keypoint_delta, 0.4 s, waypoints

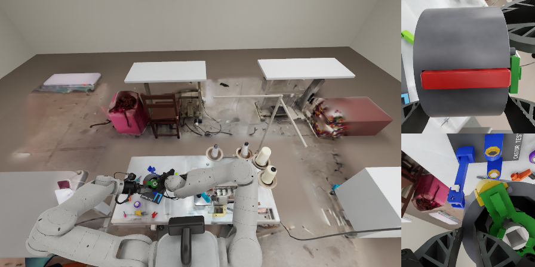R -271 930 464, -60 62 50, -55 13 -82, 13. L -323 968 411, 77 61 19, 61 -61 -50, 71. Camera 1216, -2 75 66, 100 2 0

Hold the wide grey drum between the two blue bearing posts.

R499500499493501491508498512 L514511501483519512517485484
